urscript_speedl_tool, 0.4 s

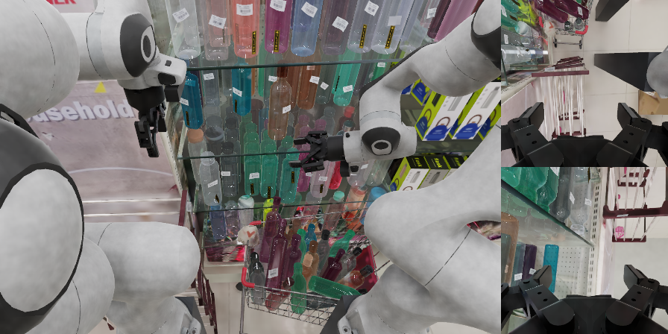R 135 674 682, -89 38 24, -23 8 -97, 85. L -210 487 529, 1 100 -7, 1 -7 -100, 85. Camera 768, 0 74 68, 100 0 0

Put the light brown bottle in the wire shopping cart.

speedl(in_tool([-0.046, -0.135, 0.023, 0.73, -0.39, 0.21]), a=5) # right
rq_move(0) # right
speedl(in_tool([0.000, 0.000, 0.000, 0.00, 0.00, 0.00]), a=5) # left
rq_move(0) # left
